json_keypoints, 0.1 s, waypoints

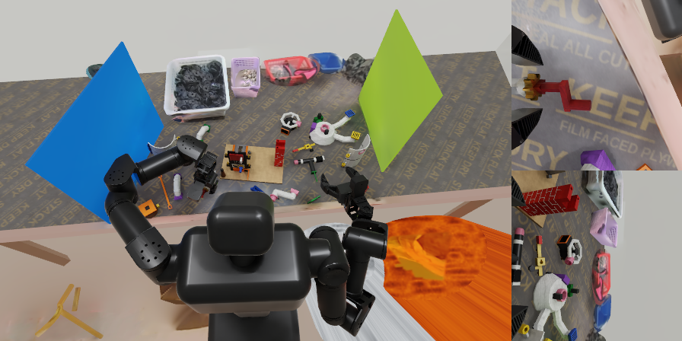R 368 -336 217, 93 25 -26, 26 -97 1, 94. L 400 189 21, 7 18 -98, 38 90 20, 48. Camera -167 -34 1178, 49 0 -87, -3 -100 -1
{"right": {"points": [256.0, -366.4, 248.0, 353.0, -281.2, 216.4, 382.8, -391.7, 217.2]}, "left": {"points": [391.8, 167.0, 138.6, 413.1, 219.9, 27.7, 387.0, 158.5, 14.3]}}

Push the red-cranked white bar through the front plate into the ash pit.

{"left": {"points": [392.2, 167.5, 133.7, 413.0, 220.6, 22.7, 386.9, 158.9, 9.3]}}
